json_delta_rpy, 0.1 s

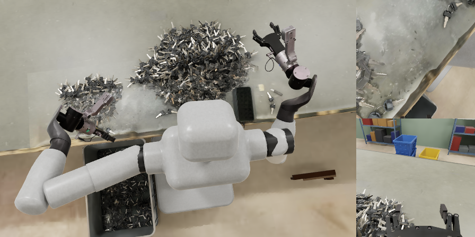R 466 -321 248, 93 28 -24, 29 -96 2, 71. L 139 374 62, -17 -34 -93, -61 -70 36, 41. Camera -52 95 1350, 18 -3 -98, -12 -99 0

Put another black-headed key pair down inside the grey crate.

{"left": {"position": {"x": 7.0, "y": -13.1, "z": 0.1}, "rotation": {"roll": 0.5, "pitch": 0.2, "yaw": 1.2}}}
